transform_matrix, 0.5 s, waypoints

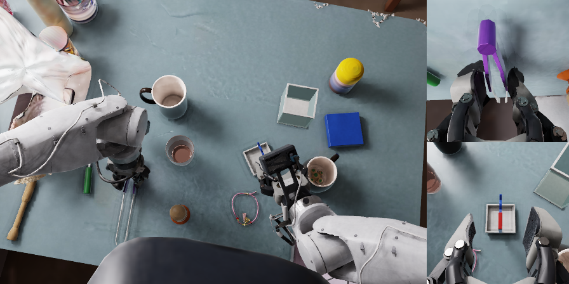R 388 -100 119, 70 47 -54, 56 -83 -1, 63. L 298 213 28, -32 0 -95, -3 -100 1, 25. Camera 189 -6 1039, 23 4 -97, 17 -99 0
right matrix: 0.449 0.558 0.698 0.388 0.295 -0.830 0.473 -0.100 0.843 -0.007 -0.538 0.119; gripper: 0.063
left matrix: 0.945 -0.032 -0.325 0.298 -0.033 -0.999 0.001 0.213 -0.325 0.010 -0.946 0.028; gripper: 0.025

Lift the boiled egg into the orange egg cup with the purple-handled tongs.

right matrix: 0.448 0.558 0.699 0.389 0.295 -0.830 0.473 -0.100 0.844 -0.005 -0.536 0.119; gripper: 0.064
left matrix: 0.945 -0.037 -0.326 0.299 -0.036 -0.999 0.009 0.214 -0.326 0.003 -0.945 0.016; gripper: 0.020
